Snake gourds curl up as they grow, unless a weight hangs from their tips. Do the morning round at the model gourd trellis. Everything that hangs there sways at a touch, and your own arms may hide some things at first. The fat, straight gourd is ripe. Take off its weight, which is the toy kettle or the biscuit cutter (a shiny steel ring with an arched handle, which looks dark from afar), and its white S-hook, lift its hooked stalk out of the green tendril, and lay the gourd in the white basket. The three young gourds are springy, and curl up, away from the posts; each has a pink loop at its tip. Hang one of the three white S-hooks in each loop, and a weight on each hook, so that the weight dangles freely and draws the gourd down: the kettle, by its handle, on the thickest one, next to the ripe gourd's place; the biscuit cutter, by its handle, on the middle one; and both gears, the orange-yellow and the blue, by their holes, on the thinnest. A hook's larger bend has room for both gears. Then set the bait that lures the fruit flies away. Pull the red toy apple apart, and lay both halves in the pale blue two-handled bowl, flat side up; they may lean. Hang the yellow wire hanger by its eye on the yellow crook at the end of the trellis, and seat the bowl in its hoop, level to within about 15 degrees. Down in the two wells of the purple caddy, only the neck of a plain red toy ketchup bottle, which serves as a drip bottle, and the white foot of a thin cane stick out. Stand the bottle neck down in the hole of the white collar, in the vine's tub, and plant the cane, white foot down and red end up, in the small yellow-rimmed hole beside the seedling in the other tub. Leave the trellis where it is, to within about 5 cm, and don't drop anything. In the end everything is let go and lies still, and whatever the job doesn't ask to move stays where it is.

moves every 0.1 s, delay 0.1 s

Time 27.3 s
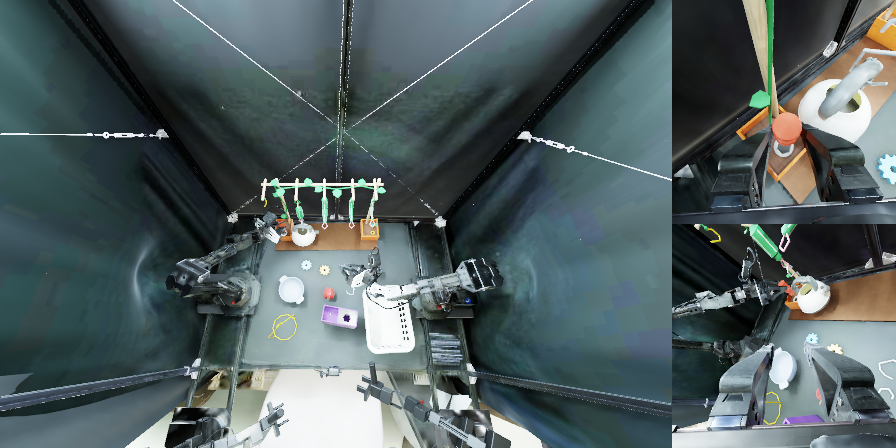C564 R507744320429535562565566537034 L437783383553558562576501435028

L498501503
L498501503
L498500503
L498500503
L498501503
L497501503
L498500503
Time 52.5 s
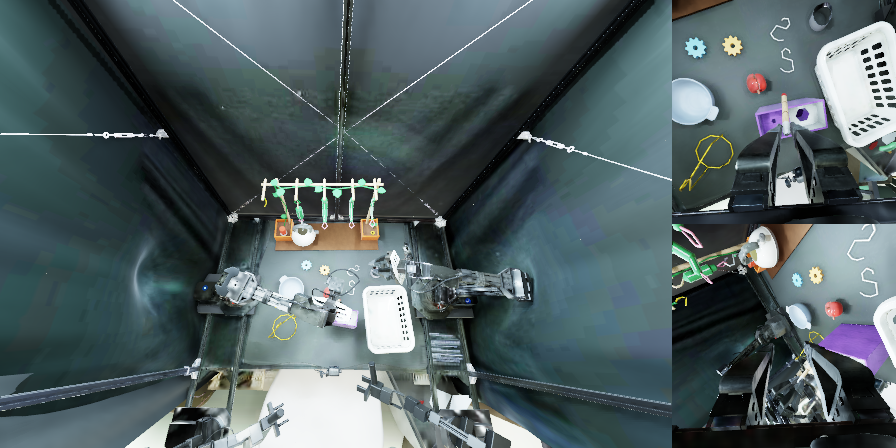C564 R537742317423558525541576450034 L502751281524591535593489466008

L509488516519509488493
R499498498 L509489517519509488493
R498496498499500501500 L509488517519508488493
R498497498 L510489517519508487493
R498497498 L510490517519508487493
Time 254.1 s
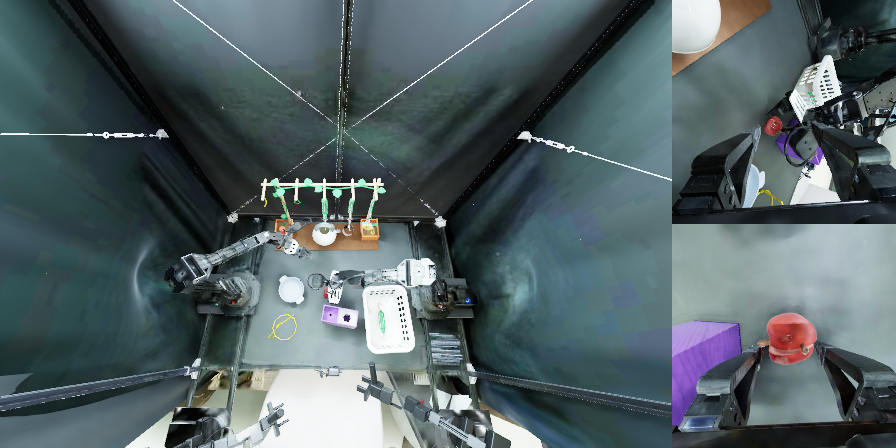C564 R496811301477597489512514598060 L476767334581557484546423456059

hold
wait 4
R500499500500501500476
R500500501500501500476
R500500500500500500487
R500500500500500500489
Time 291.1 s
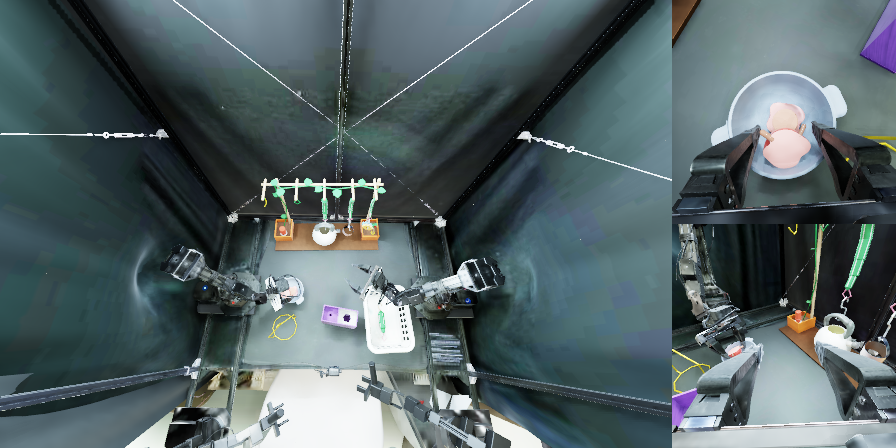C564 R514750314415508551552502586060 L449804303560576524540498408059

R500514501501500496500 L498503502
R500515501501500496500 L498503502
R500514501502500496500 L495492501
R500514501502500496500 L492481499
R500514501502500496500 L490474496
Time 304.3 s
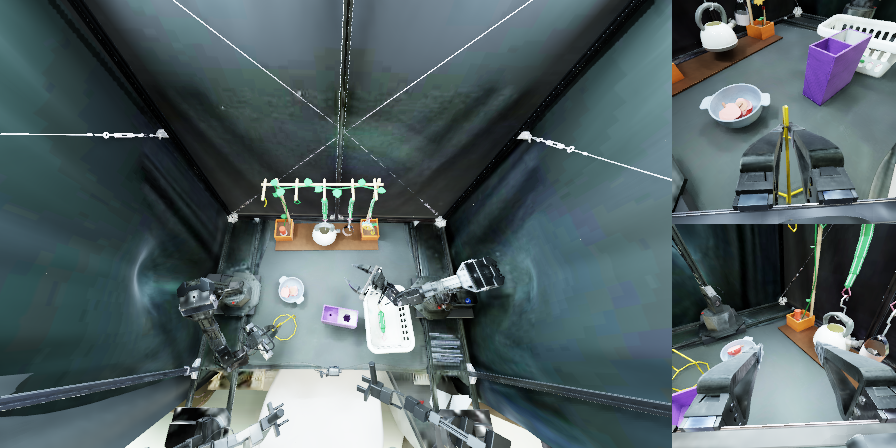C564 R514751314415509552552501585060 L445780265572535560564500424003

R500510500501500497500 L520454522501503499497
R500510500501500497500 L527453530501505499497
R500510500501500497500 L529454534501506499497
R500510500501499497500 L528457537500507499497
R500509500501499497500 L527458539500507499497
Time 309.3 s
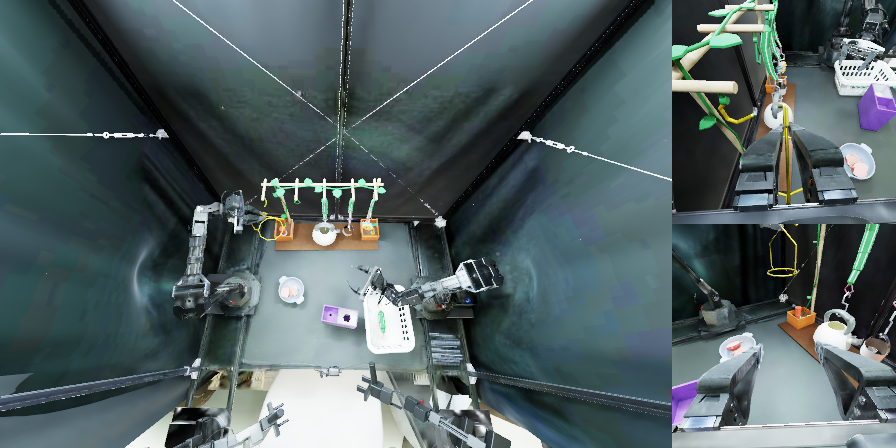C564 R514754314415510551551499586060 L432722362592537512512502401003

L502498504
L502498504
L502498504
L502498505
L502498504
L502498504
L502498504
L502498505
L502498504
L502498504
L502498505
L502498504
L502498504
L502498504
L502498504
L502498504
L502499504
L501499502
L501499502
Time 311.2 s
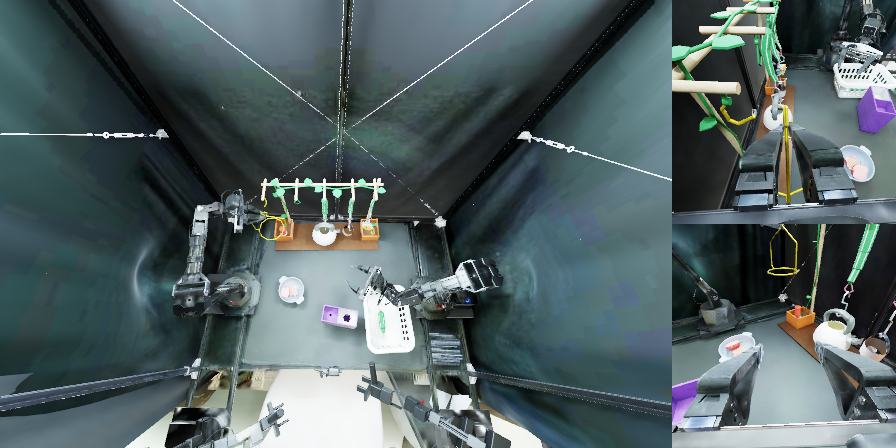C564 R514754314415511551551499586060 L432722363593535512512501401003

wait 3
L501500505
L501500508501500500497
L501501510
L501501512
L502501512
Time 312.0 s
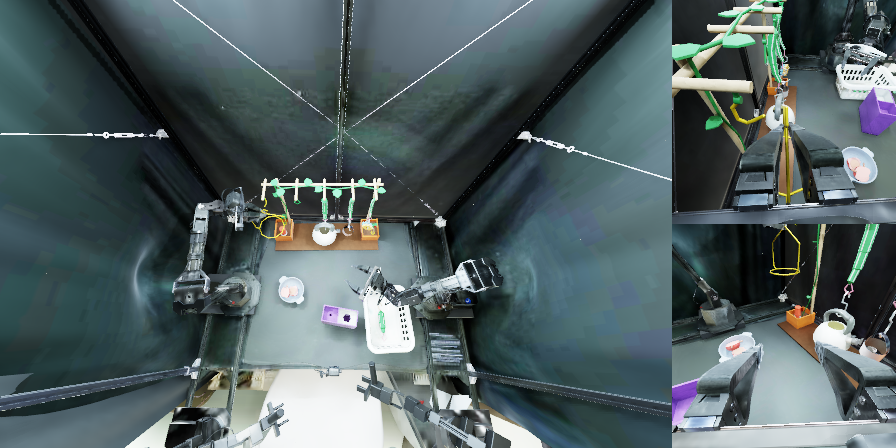C564 R514754314415510551551499586060 L432722366593535512513500401003

L502501512
L502501511
L502502511
L502503511
L502504510
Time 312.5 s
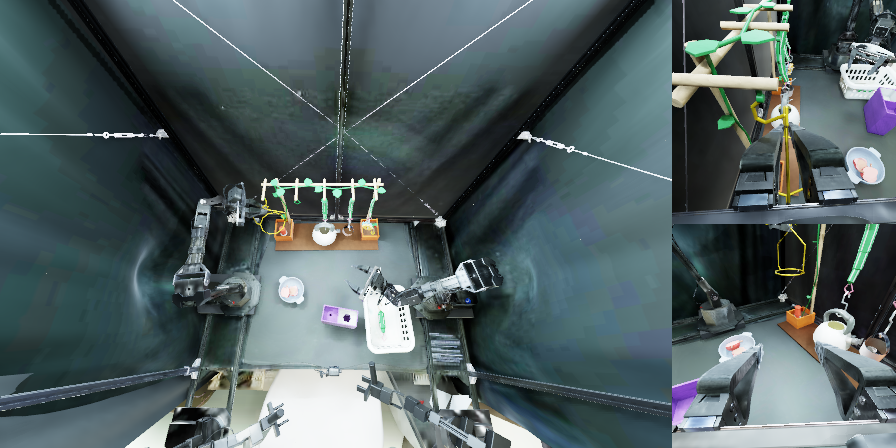C564 R514754314415510551551499586060 L432723372593535512513499401003

L501505510
L502506508
L502504506
L502503504
L502505503
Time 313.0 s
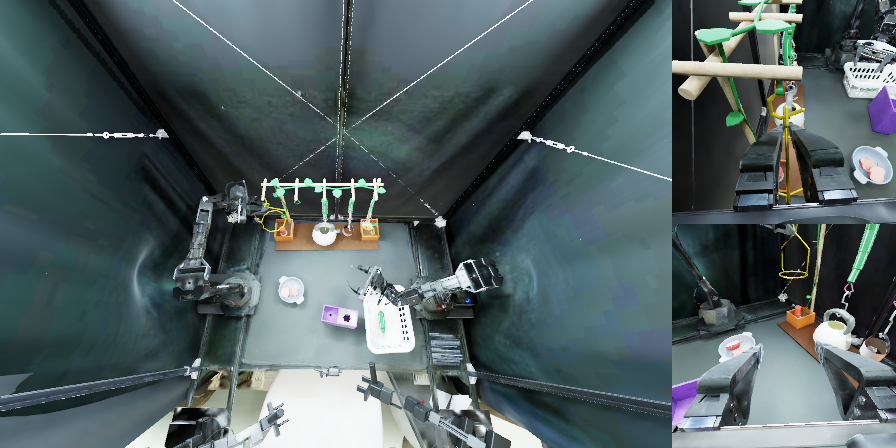C564 R514754314415511551551499586060 L432726376593535512513499401003

L502505503
L502505502
L501503501
L500501500
hold
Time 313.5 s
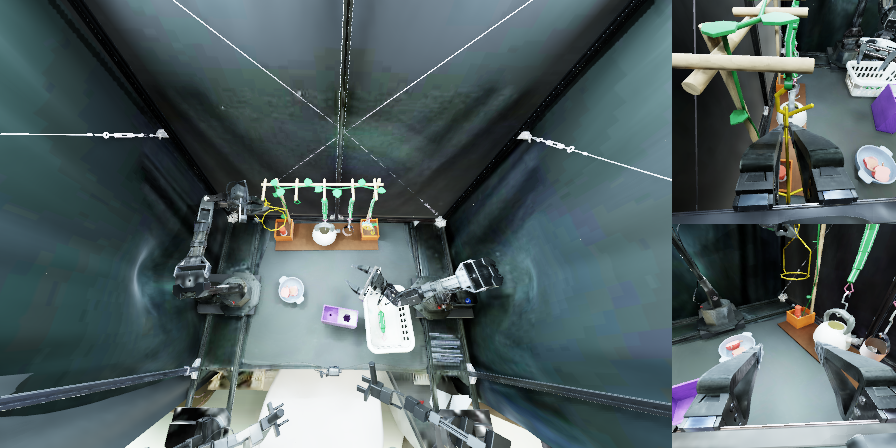C564 R514754314415511551551499586060 L432728377593535513513500401003

hold
hold
hold
hold
hold
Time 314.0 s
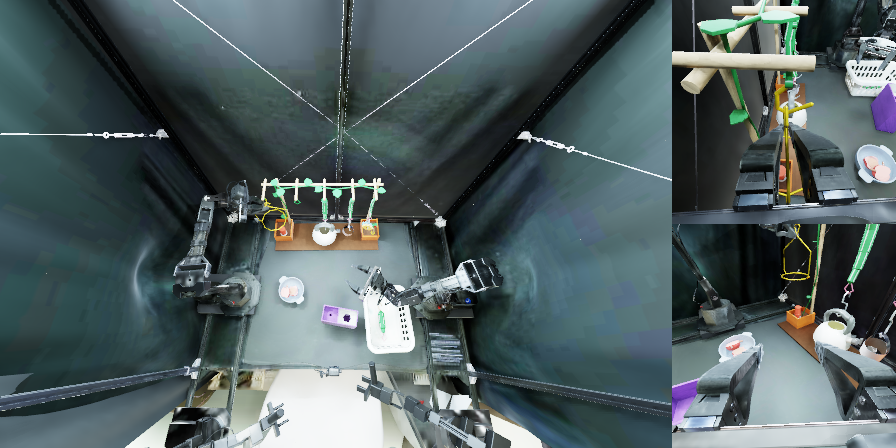C564 R514754314415511551551499586060 L432728377593535512513500401003

hold
L500500500500500500517
L500500500500500500517
L500500500500499500512
hold
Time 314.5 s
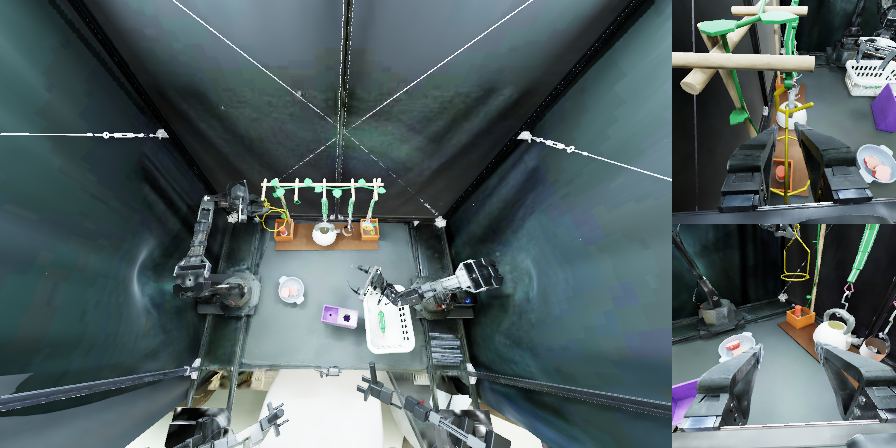C564 R514754314415511551551499586060 L432728377593535512513501401018

hold
hold
hold
L489494498
L477490497
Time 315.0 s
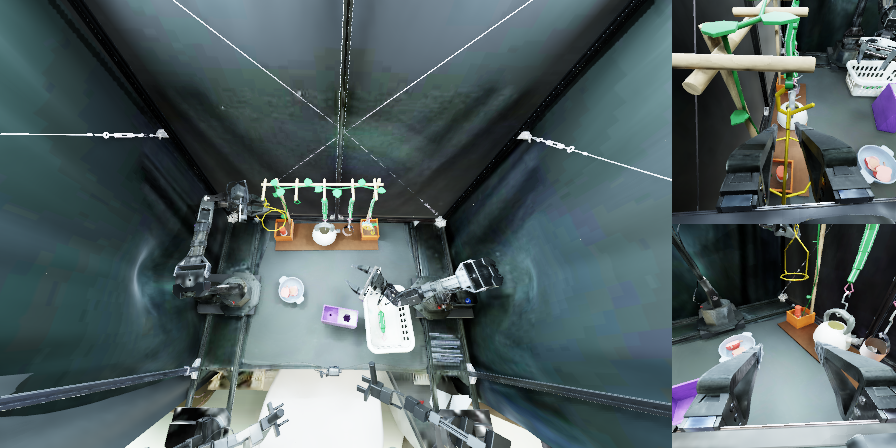C564 R514754314415511551551499586060 L432727377593534512512501401019

L469488496501499501500
L467488495
L477499483505498504510
L485510472509498506510
L492512475507498506506
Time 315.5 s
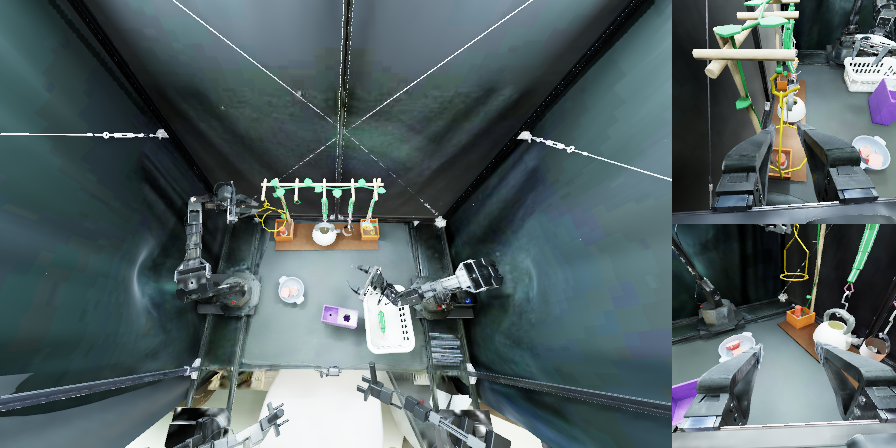C564 R514754314415511551551499586060 L421725371592536516514507401028

L496519476506498506511
L499525474508499507510
L501528471509499508505
L503531473507501508511
L505534475505504507510
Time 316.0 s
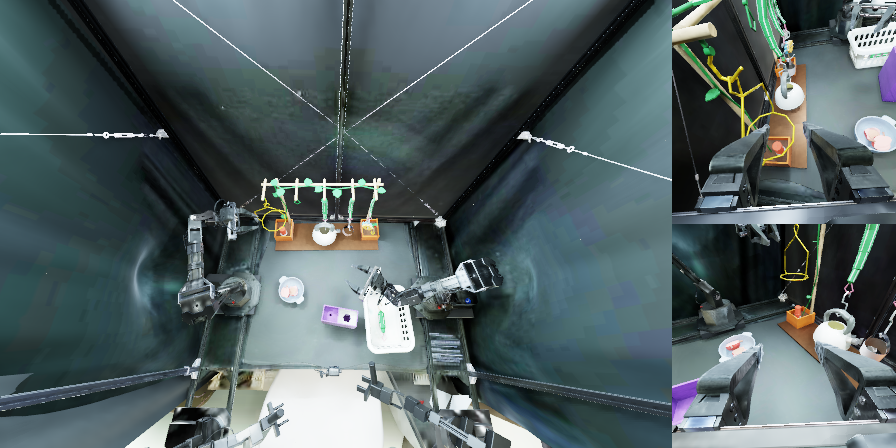C564 R514754314415511551551499586060 L421733360588542521513521403040

L506536476504505507506
L505526483502504505500
L507527485500506504510
L508533483499509504510
L510538480498511505505
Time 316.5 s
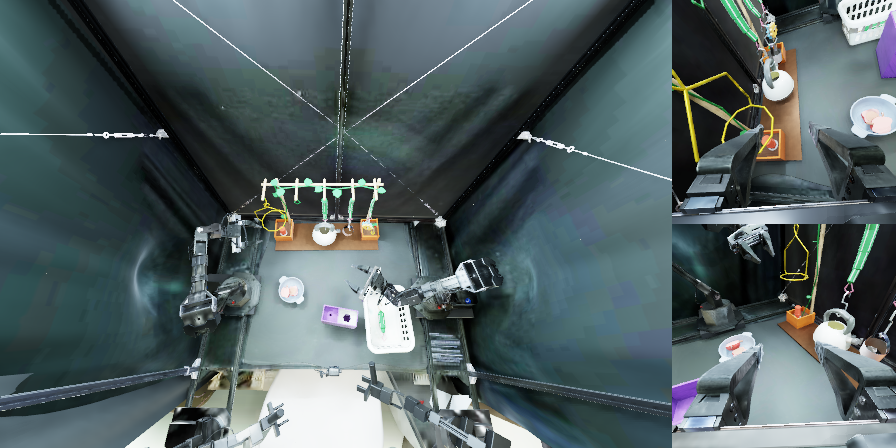C564 R514754314415511551551499586060 L424746350586549517502529404057

L507527486498507504500
L507528486496509504500
L508533484495512504500
L509535483494513504500
L510537482492514504500
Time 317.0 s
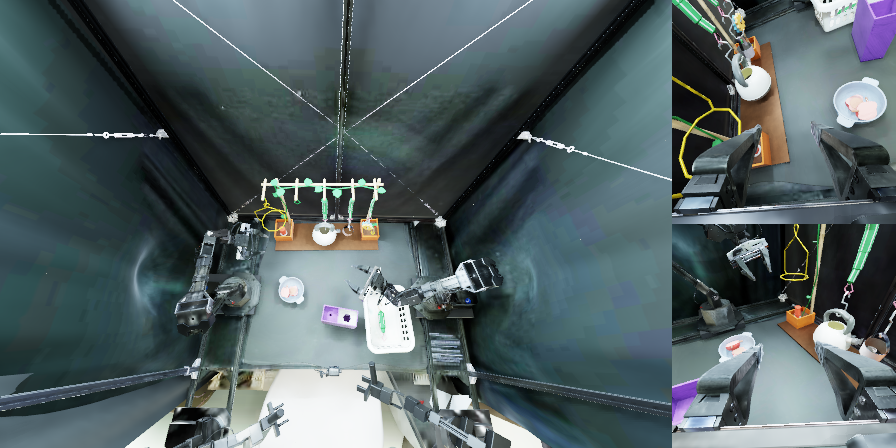C564 R514754314415511551551499586060 L428757344584554504487528405057

L510539481491516504500
L508532484492513503500
L507532482491514504500
L507535480490517504500
L506527483492513503500
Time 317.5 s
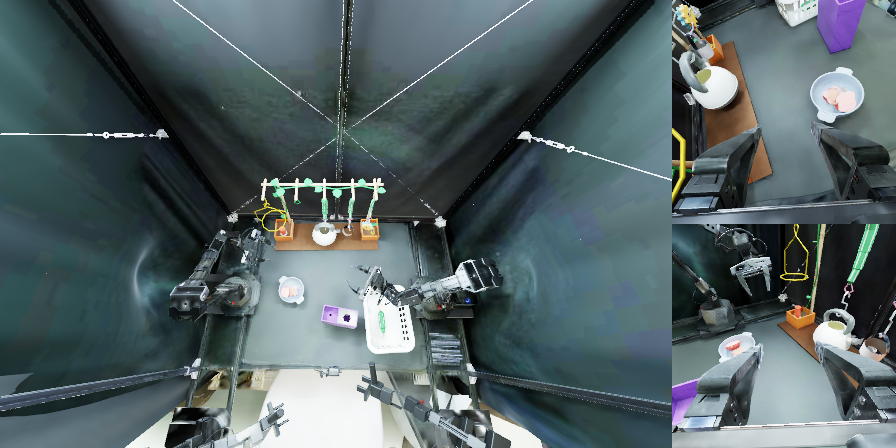C564 R514754314415511551551499586060 L432772336579557479463517409057

L505527482492514504500
L505531480492516505500
L504524483493514504500
L503522483494514503500
L502522484495514503500
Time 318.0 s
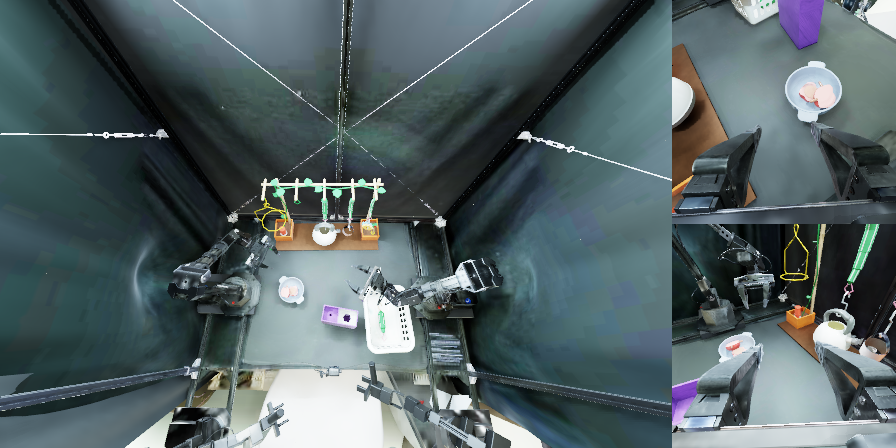C564 R514754314415511551551499586060 L434781330571558459445508417057

L503520485496514503500
L502517486497512503500
L500514488498510502500
L499512490498509502500
L499510491498508502500
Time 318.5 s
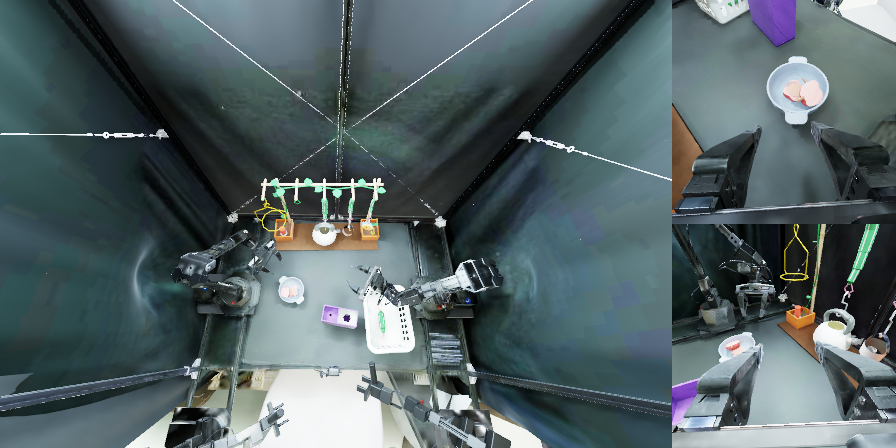C564 R514754314415511551551499586060 L435788325561558447433503426057

L499509492498507502500
L499508492498506501500
L499508492498506501500
L499507493499506501500
L498505494499504501500
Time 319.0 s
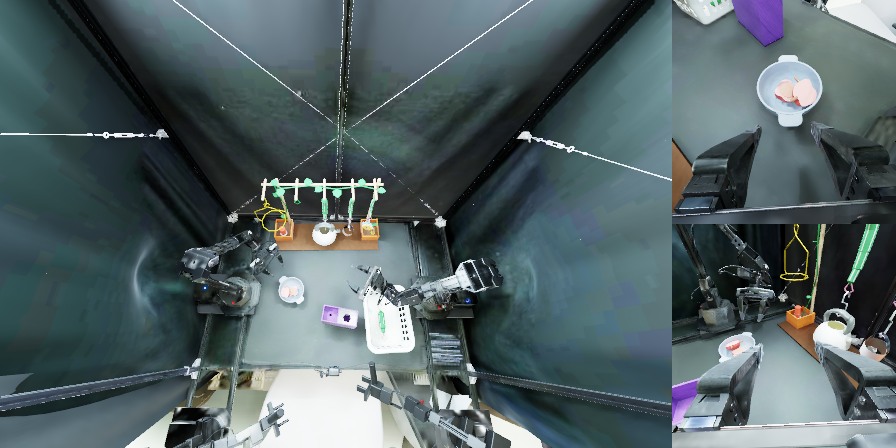C564 R514754314415511551551499586060 L435790322557558442428502431057

L498503496
L498503496
L498502497
L498502496
L498502496
L498502496
L498502497
L497502496
L498502496
L498501497
L498501497
L498501497
L498501497
L498501497
L498501497
L499501497
L498501497
L499501497
L498501497
L499501497
L498501497
L499501497
L498501497
L499501497
L498501497
L498501497
L502510492498501501500
L505519487
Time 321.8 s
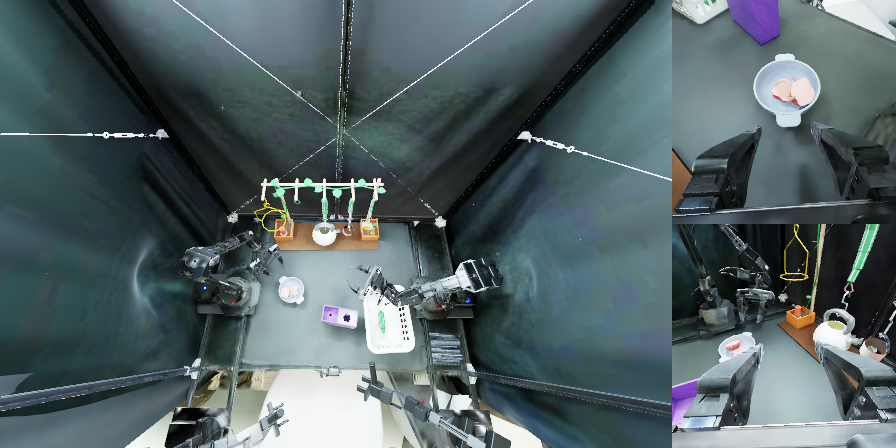C564 R514754314415511551551499586060 L435792322556558441426502432057

L503516487
L503516487497501501500
L503517488497500501500
L503516488
L502514489
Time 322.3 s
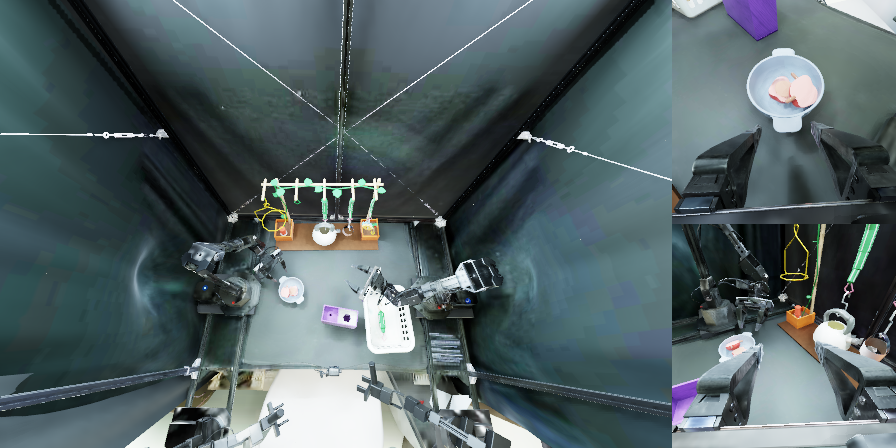C564 R514754314415511551551499586060 L438799318555558440426501433057

L502511489
L501510490
L501509490497501501500
L501508491497501501500
L500504495499501500500
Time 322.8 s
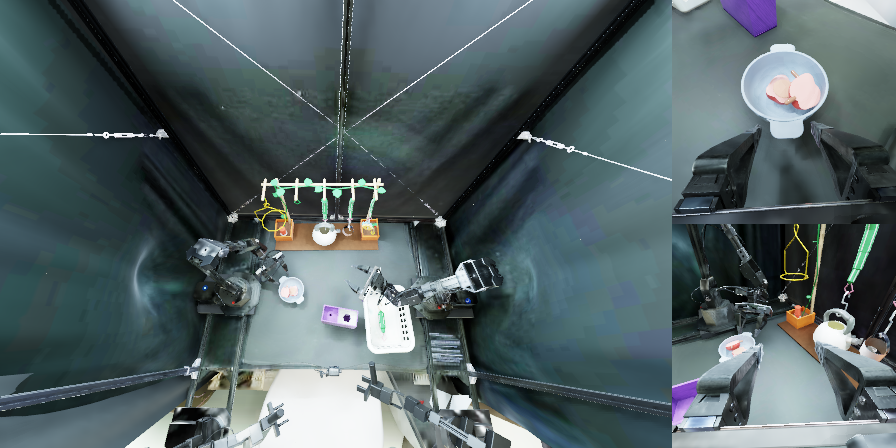C564 R514754314415511551551499586060 L439803316555558440426500432057

L500500499
L500499499500500500500
hold
hold
L499500499
L499500499
L499500499
L499500499
L498500498
L499500499
L499500498
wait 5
L499500499500501500467
L499500499500501500467
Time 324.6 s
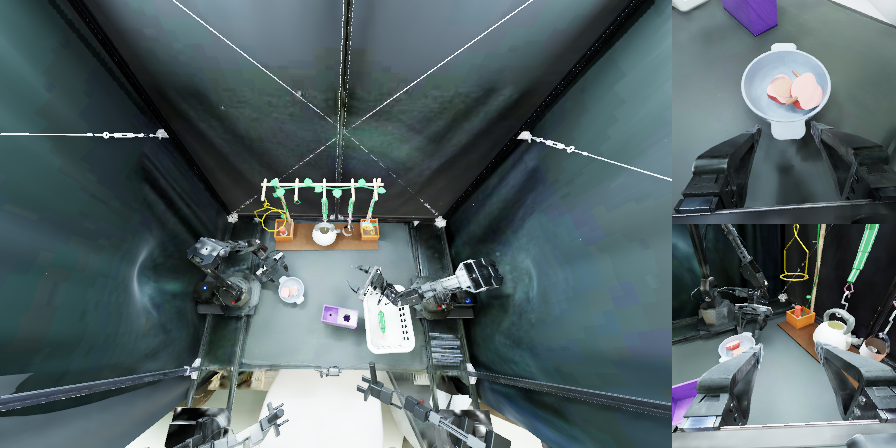C564 R514754314415511551551499586060 L440803316555558440426500433045

L500500499500500500480
L500499499499500500482
L500499500500500500482
L500500499500500500482
L500500500
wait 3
L501489500
L502479503
L503474501500496499490
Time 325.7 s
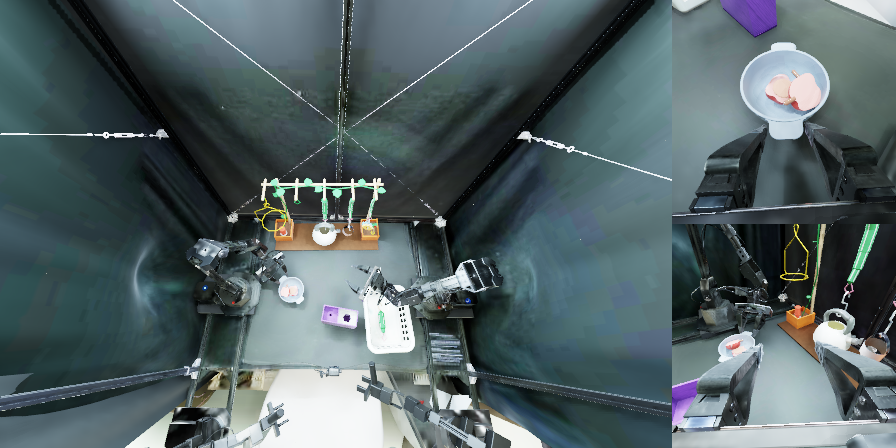C564 R514754314415511551551499586060 L439800316555558440426500432043

L505473501500492499490
L509474502499486500490
L512475503499481500490
L514475505500478499490
L514476506500477499490
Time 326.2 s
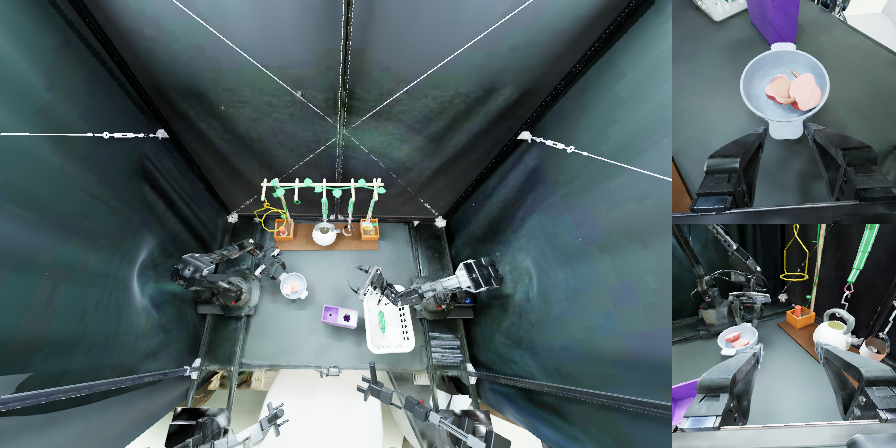C564 R514754314415511551551499586060 L443789317566558454443499418043

L513476507500477499490
L513476507500477499490
L512476508500476499490
L511475508500477499490
L511473509501477498490
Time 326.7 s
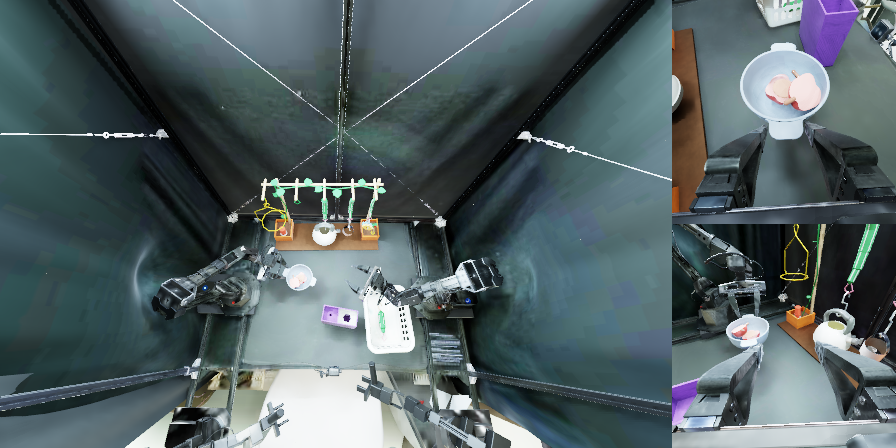C564 R514754314415511551551499586060 L448779320579559481477499403043

L511470510502478497490
L509473510502480498490
L507476509501481499490
L506477509502483499490
L506477510503484498490
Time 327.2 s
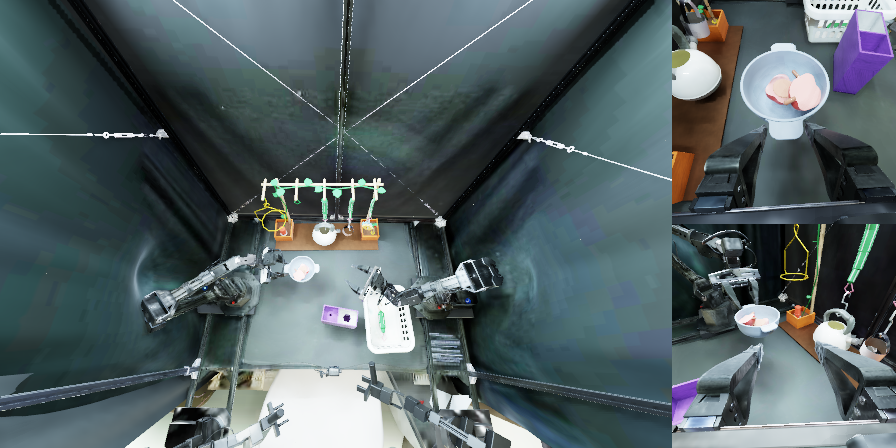C564 R514754314415511551551499586060 L450771322581559503506497400044

L506478509504487498490
L506479509504488498490
L505480509504490498490
L505480509505491498490
L505480509505490499490
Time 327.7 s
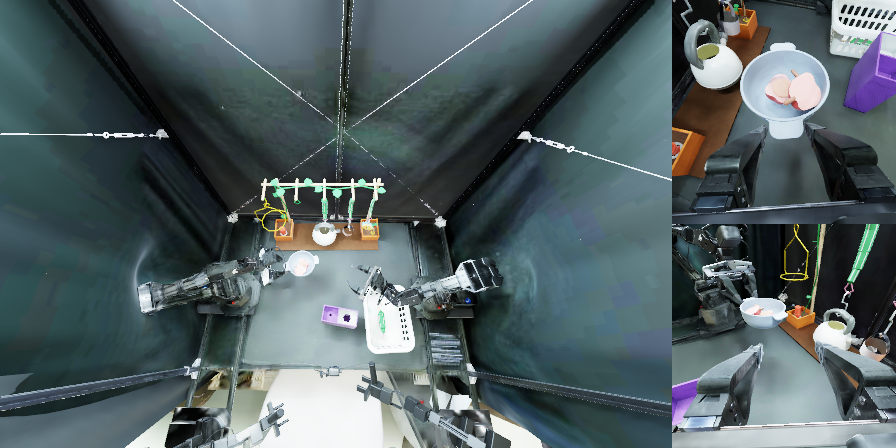C564 R514754314415511551551499586060 L450766324578559521529496404043

L506479507505490498490
L506477507506490498490
L505477507505490499490
L504477508505488499490
L503477507504486499490
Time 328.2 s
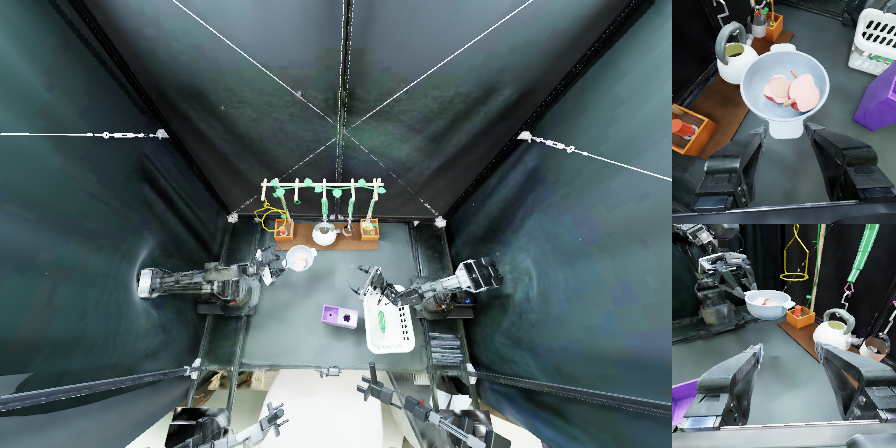C564 R514754314415511551551499586060 L449761325573559535545496411043

L502476507504484500490
L501476508504482500490
L499475508504480500490
L498475508503478500490
L496476508503478500490
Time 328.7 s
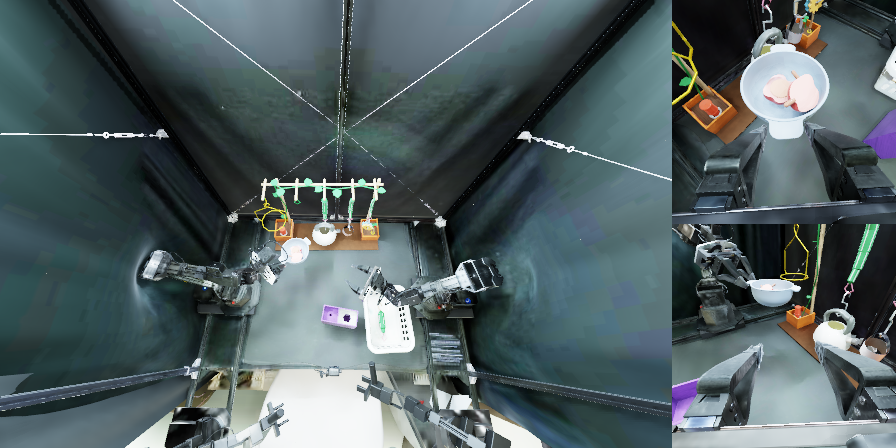C564 R514754314415511551551499586060 L447755328559559555569497428043

L495478508503478499490
L493479508503478499490
L493480508503478500490
L491482508502477500490
L488485509502477500490
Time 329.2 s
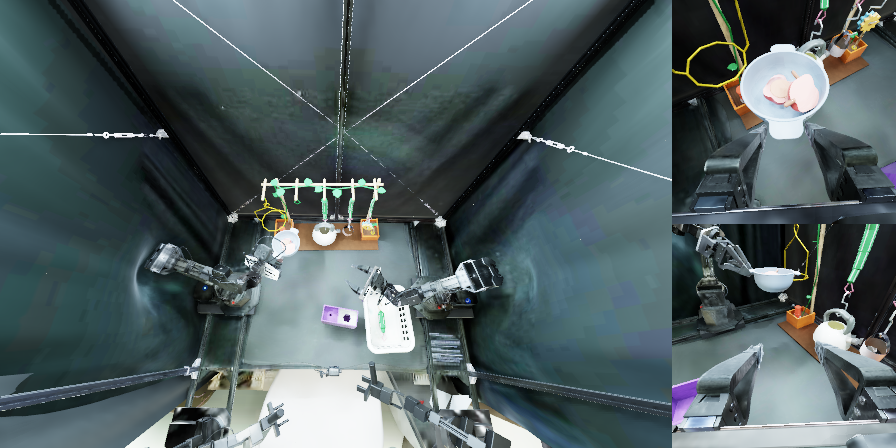C564 R514754314415511551551499586060 L441749332536559572590499457043

L488486509502478499490
L489487508502479499490
L493488506501484499490
L494490506502487499490
L495492506502489499490
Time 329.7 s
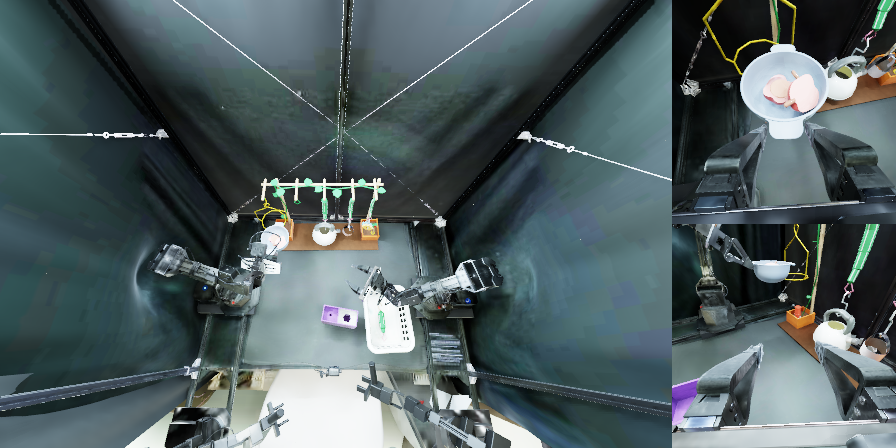C564 R514754314415511551551499586060 L434746335513559580599500485043

L496493505501490499490
L497493505501490498490
L497493505502490499490
L498495504502494500490
L500497504502497500490
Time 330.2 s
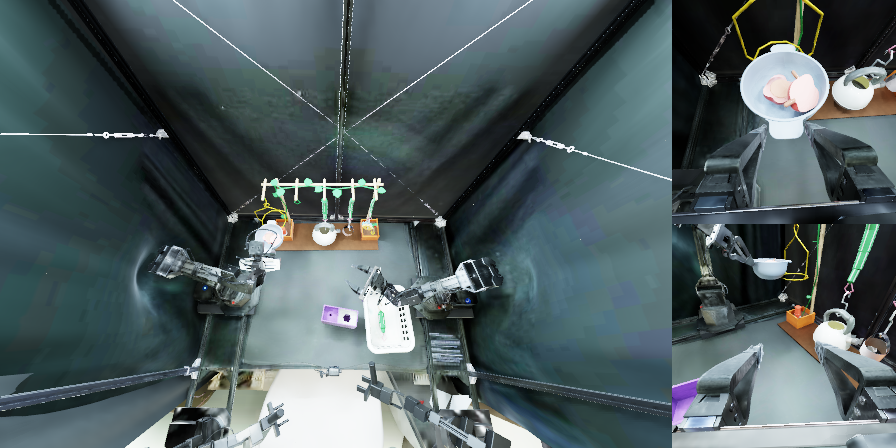C564 R514754314415511551551499586060 L430745336501559581600500498043

L502497503
L503497503
L503497503
L503497503
L503497503
L503497503
L503497503
L503497503
L503497503
L503497503
L503497503
L503497503
L502497502
L503497501
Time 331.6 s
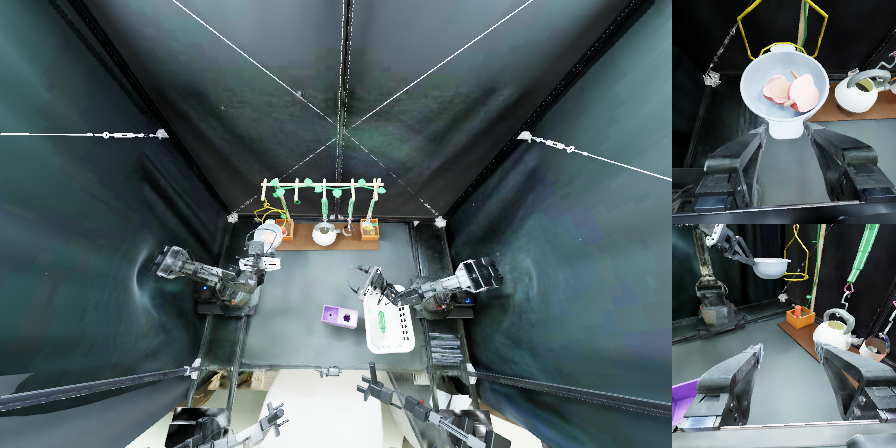C564 R514754314415511551551499586060 L430745337499558581600500500043

L503497501
L502497502
L502498501
L503497501
L503498501
L503498501
L503497501
L502497501
L503498501
L502497501
L503497501
L501499510502500500490
L500500519503499501490
L500500526503499502490
L501498528503499501490
L501499527
L501499527
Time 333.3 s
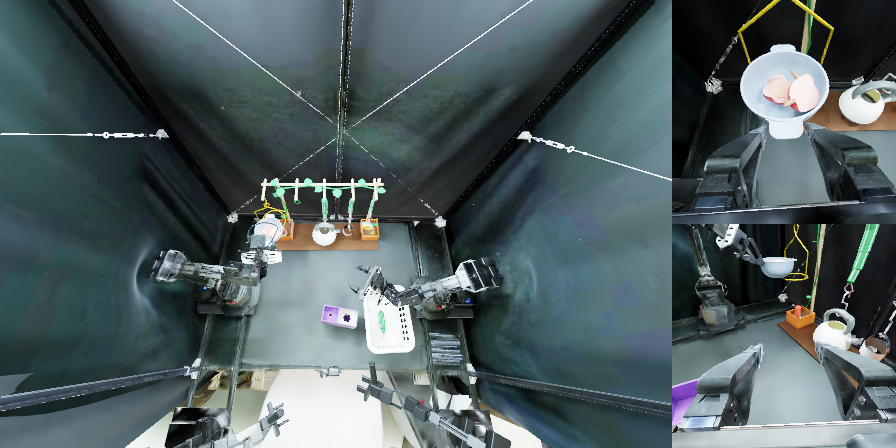C564 R514754314415511551551499586060 L429745346497557582600501503043

L501499527
L501497527
L501500524
L501502521
L502505518
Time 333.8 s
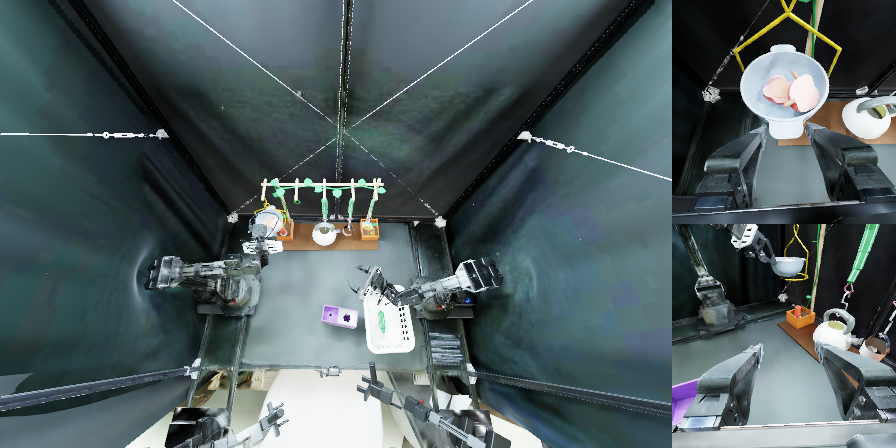C564 R514754314415511551551499586060 L429746355497557582600501503043

L502505516
L501506514
L501506512
L501504509
L501505505
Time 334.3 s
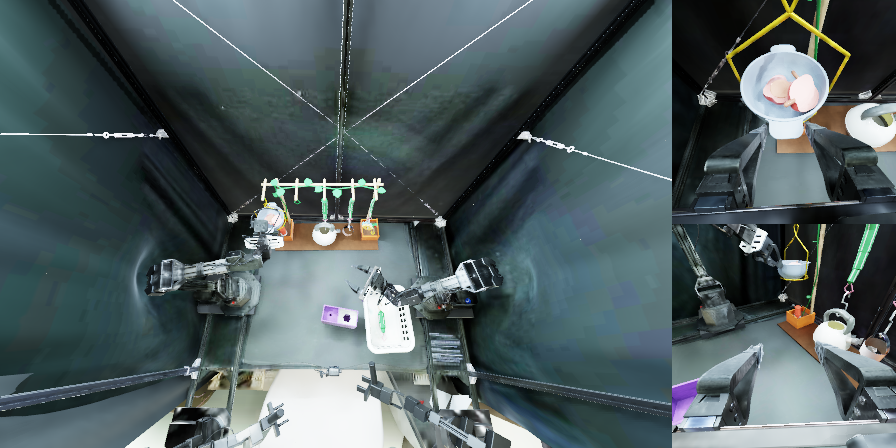C564 R514754314415511551551499586060 L429749361497557582600500503043

L502506504
L502505503
L501504502
L501506502
L502505502
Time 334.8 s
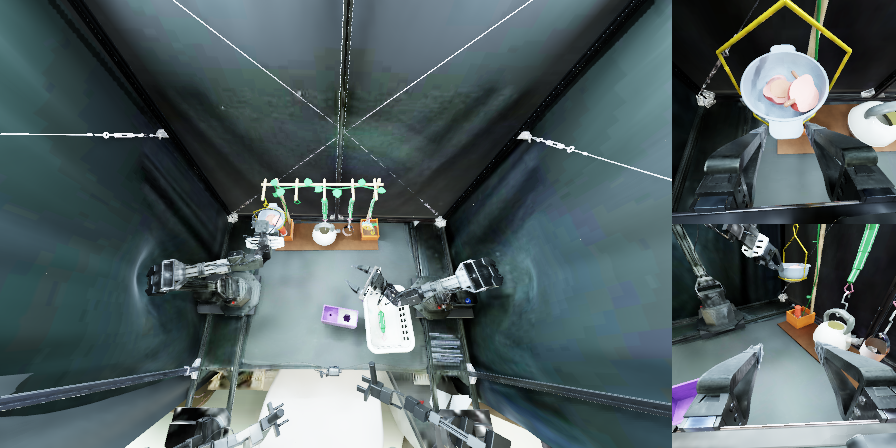C564 R514754314415511551551499586060 L429752362497556583600502502043

L503502501
L503499500500501499490
L502499501
L502499500
hold
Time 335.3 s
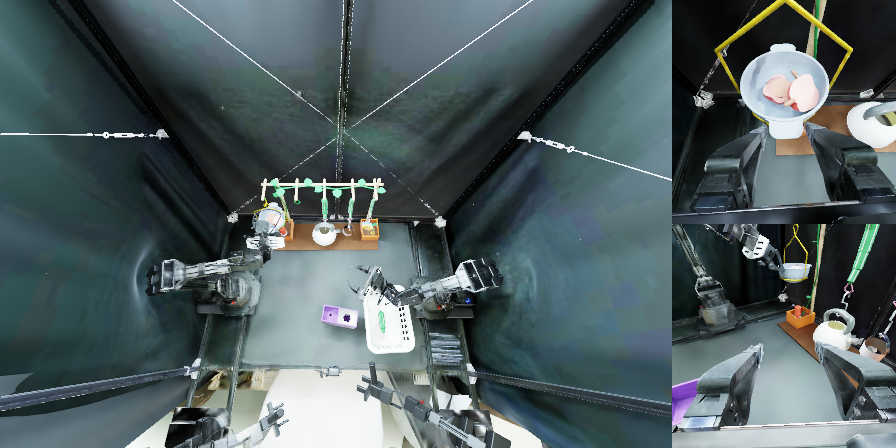C564 R514754314415511551551499586060 L430752362498556583600501502043

hold
L501500500500500500514
L502500500500500500511
L501499501500500500509
hold
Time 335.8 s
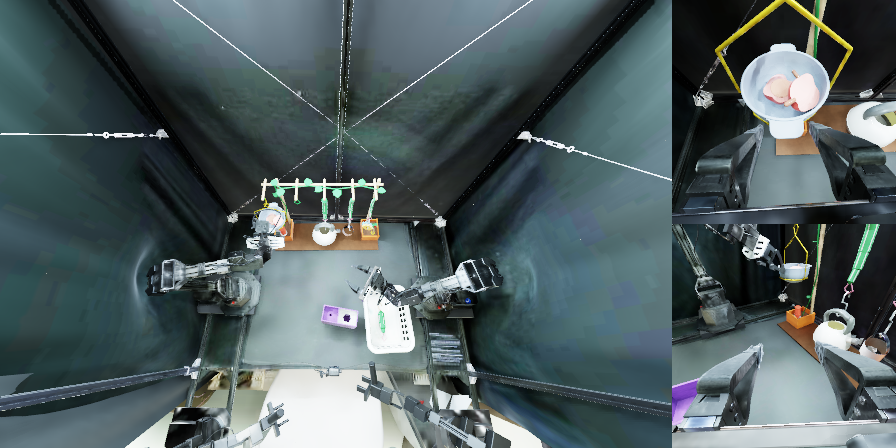C564 R514754314415511551551499586060 L430752362498556583600501502053

L502499500
L502499500
L503493494
L504488487
L506484481
